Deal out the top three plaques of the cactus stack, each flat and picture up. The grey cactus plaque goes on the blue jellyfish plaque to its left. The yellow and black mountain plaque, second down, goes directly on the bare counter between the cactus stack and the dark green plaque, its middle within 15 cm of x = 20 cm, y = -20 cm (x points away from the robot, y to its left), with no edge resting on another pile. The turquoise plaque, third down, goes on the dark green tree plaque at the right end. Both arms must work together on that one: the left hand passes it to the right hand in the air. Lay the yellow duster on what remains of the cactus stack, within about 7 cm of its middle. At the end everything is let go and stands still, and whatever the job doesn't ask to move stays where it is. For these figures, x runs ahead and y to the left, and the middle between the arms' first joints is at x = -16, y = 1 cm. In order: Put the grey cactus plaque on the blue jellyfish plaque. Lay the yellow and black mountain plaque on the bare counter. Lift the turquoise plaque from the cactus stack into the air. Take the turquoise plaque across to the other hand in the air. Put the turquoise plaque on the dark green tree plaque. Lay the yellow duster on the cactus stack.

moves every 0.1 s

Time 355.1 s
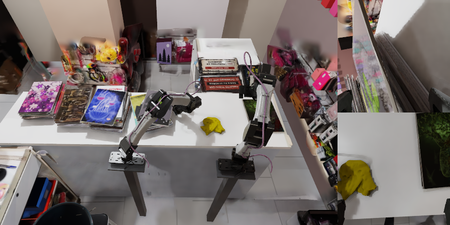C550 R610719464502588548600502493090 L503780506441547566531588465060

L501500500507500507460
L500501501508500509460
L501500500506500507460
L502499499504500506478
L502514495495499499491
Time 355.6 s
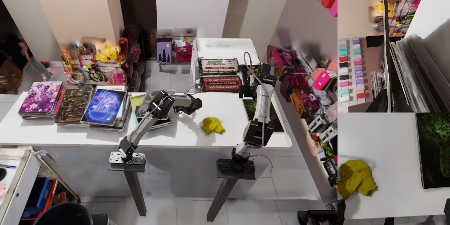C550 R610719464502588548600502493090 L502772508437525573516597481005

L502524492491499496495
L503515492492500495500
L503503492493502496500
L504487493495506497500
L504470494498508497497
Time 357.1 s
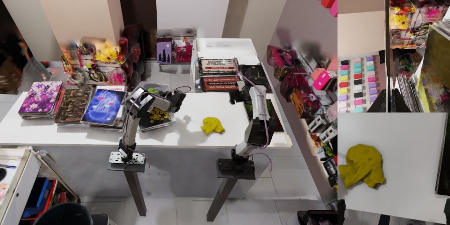C550 R599730465494592540599500515090 L486756507450520584506598481003

R453545514496467492500 L427472517507494492497
R452547517496466492500 L427473513507495491497
R453549517495466493500 L428475505508496491497
R453549517495466493500 L429477501508497492497
R452548516495466493500 L430479494508497492497
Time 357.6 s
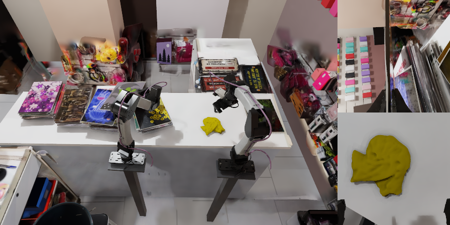C550 R577752469486596524580497560090 L447752507437522574515598485003

R451549515495465493500 L430480492508497493497
R450550513495465494500 L437483492508498493497
R451550512495465494500 L443487493509499494497
R454545512495467495500 L459494497508502496497
R456538514496469496500 L471498500508504497497
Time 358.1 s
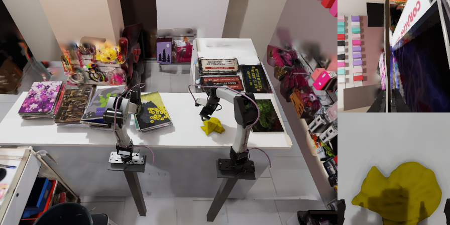C550 R558773473487599507547500588090 L418754499429525566523597489003

R464527513498474497500 L487497505509506498497
R471521508498479498500 L496498507508507499497
R484512503499486499500 L503496509506507499497
R492506500499492499500 L505494510505507500497
R497502498498495499500 L505493509504506500497
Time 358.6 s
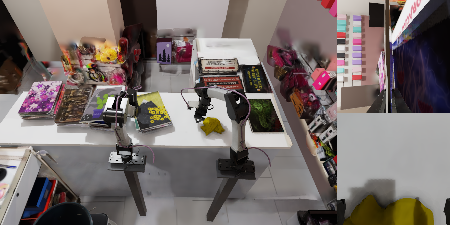C550 R549780477487599505529499596090 L415756498430523568524597493003

R498501498498497499500 L505493509503506500497
R498501498498497499500 L505494509503505500497
R498502497498497499500 L505493509503505500497
R499503496497498499500 L504494508503504500497
R499502495497499499500 L503494506503503500497
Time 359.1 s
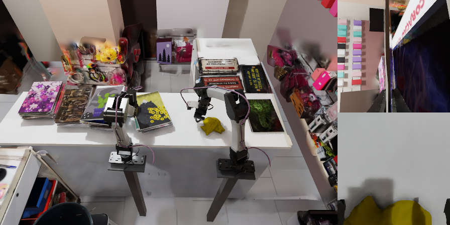C550 R549780477488599504527499596090 L416755500433522571524597492003

R500501497 L501495504
R500500498 L499495502
L498496500
L498496499
L499497499
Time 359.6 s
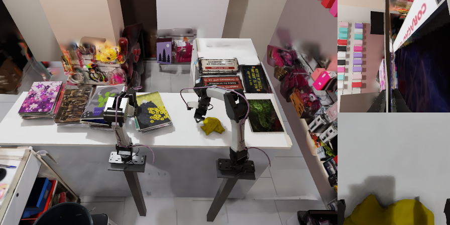C550 R549780476488599503527500596090 L416755501434521572524597493003

L499498499
L499498499
L499498499
L499498499
L499499499
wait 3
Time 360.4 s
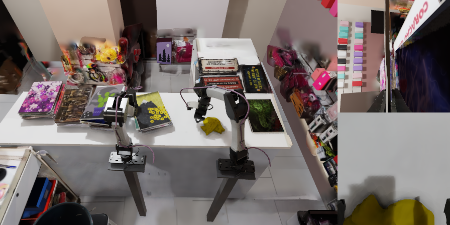C550 R549780476488599503527501596090 L416754500434521572524597494003

hold
hold
R498509499501499500500 L501500500497501498540
R497518498 L501500500494501496540
R499531496 L503501499488502493540
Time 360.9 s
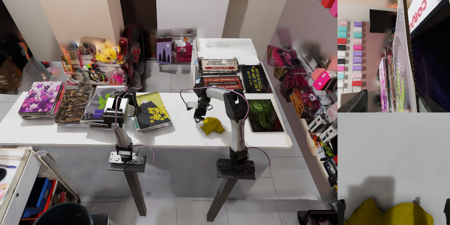C550 R548782477488599504526500596090 L416754500433523571525597492045

R501541493500498500500 L504502499485502490540
R512536492 L506509498479503487540
R520527494 L507518495474504484521
R533514494 L508524491470505483505
R544505494503499501500 L508525487469505482500
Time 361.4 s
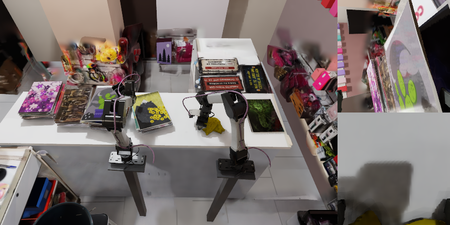C550 R554794472488599501525502597090 L417750503439544566536590474089

R551498492503499501500 L511524482470504483500
R556498487 L514522479472504484500
R555498484502497499500 L519515474476502486500
R554498482502496499500 L522509470479501488500
R546494484501496499500 L535504468484498489500
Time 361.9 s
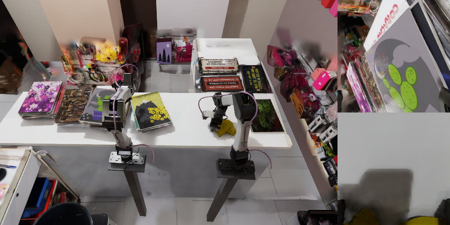C550 R574794469487599502527501596090 L419749500447563557546578457089

R538490486501496499500 L546498467489496489500
R521473490503495499500 L561502467495490488500
R509458492504495499500 L564509466498484488500
R506439495512493498500 L567520467499479488500
R508427500519492497500 L566530468499475488500
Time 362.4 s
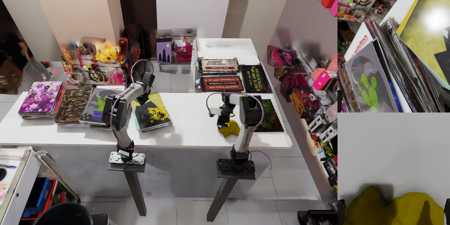C550 R583782468487599510524493597090 L450748494456571554560568459089

R516422502530489494500 L566534468500472488500
R523422504538487491500 L565531468502471488500
R530427505543486489500 L564530469503471489500
R532432505544486488500 L561531470503472491500
R530434510545486488500 L555533471502474493500
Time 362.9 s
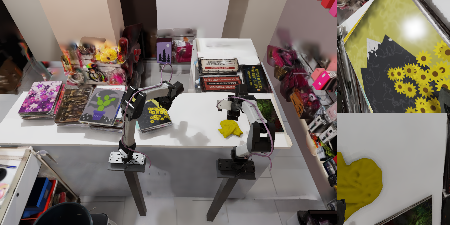C550 R590753469489585551510450586090 L482759489458576549579558478089

R525433514546484489500 L548535472501476495500
R517442514540485491500 L533531474499480497500
R511450513534486492500 L521526476497484499500
R502467511523489494500 L503516479496488502500
R499480507515492496500 L493509482495492504500
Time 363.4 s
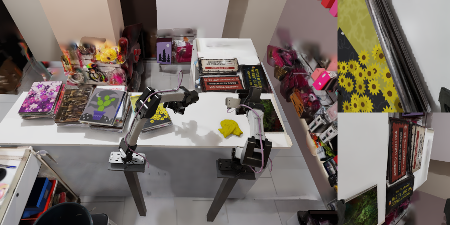C550 R598734472485556581494418556090 L502769485458578547588548498089

R497489504509495497500 L487506484493494506500
R499493502507498498500 L486506485493496507500
R501494501506500498500 L487506486492497508500
R502495501505500498500 L486507485492498508500
R502494501504500499500 L487506487492499508500
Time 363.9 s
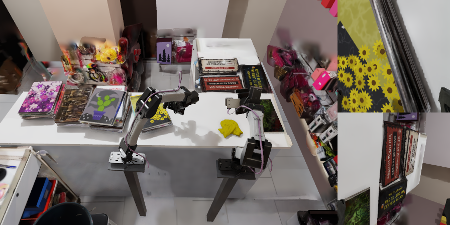C550 R597732473483553583491415552090 L501770484456578544587549500089

R502495501503501499500 L489503489494499507500
R501498501 L491501491495500505500
L494500494497500504500
L497499497
R502501500
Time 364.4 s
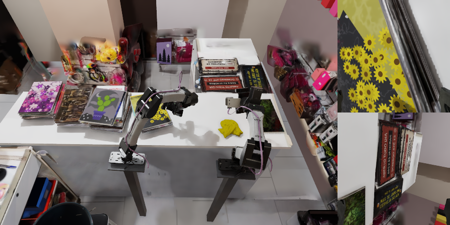C550 R598731473484550585490414550090 L498771481452578540585553499089

R502502500
R502502500
hold
hold
hold
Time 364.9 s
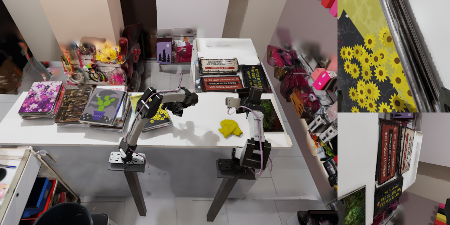C550 R598731473485551585490414550090 L498771481451578540584554498089

hold
hold
L499514501
L498528501
L498544501
L499554501
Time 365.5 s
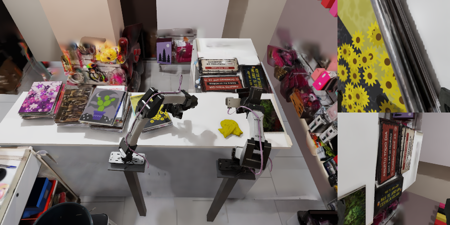C550 R598731473485551585490414550090 L498778481451578539584554498089

L504546502
L508534502502500498500
L514518496503500497500
L521517489501499495500
L532517479500499494500
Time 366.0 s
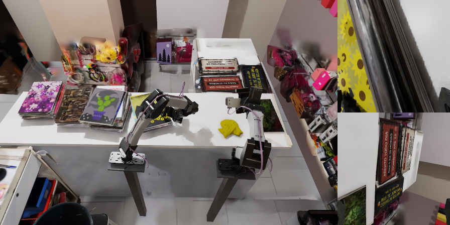C550 R598731473485551585491414550090 L499785480447573543581559498089

L541515470499499493500
L543514465498498493500
L539513463497497494500
L524505468495500498500
L512496473494504502500
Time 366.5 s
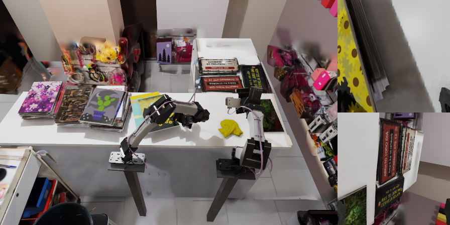C550 R598731473485551585491414550090 L514785471452574547582557495090

L500491476493513509500
L494487478494522515500
L488487480494530521500
L486485482495535522500
L491483487497538521500
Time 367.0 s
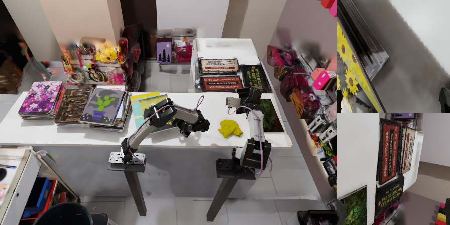C550 R598731473485551585491414550090 L512785460452569554562571466090

L494483490498539520500
L497485497503536520500
L497488503508534519500
L499489510513526515500
L499489514516520511500
